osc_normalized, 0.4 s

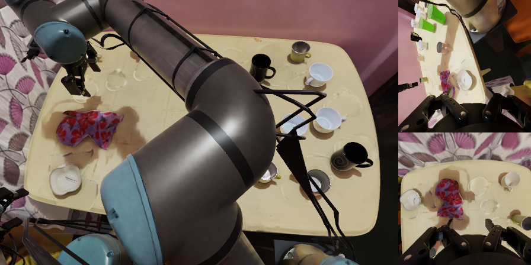R 473 397 152, 0 0 -100, 100 -7 0, 87. L 105 496 126, 56 -20 -81, -73 34 -59, 88. Camera 75 9 746, 39 7 -92, 9 -100 -4

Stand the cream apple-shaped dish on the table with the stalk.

done
